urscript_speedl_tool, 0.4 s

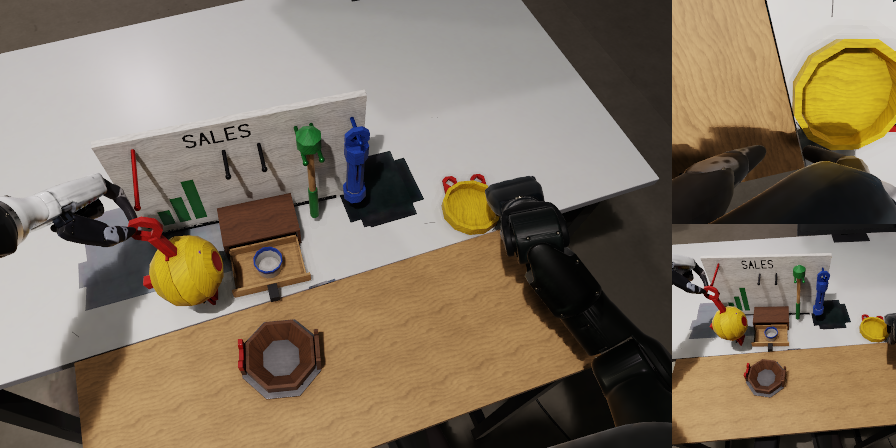R 282 806 469, -1 100 6, -9 -6 99, 27, tips -31 85 170, -32 135 177, -32 98 117, -52 101 114, -69 103 109. L -257 608 347, 54 84 1, -12 6 99, 7, tips -7 95 171, -7 128 182, 6 98 122, 25 101 123, 44 103 122. Camera 862, 0 87 50, 100 0 0

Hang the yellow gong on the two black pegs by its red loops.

speedl(in_tool([0.000, 0.000, 0.000, 0.00, 0.00, 0.00]), a=5) # right
rq_move(166) # right
set_thumb([0.000, 0.000, 0.000]) # right
set_index([0.000, 0.000, 0.000]) # right
set_middle([0.000, 0.000, 0.000]) # right
set_ring([0.000, 0.000, 0.000]) # right
set_little([0.000, 0.000, 0.000]) # right
speedl(in_tool([0.023, 0.010, -0.007, -0.06, -0.08, -0.14]), a=5) # left
rq_move(255) # left
set_thumb([0.000, 0.000, 0.000]) # left
set_index([0.000, 0.000, 0.000]) # left
set_middle([0.000, 0.000, 0.000]) # left
set_ring([0.000, 0.000, 0.000]) # left
set_little([0.000, 0.000, 0.000]) # left
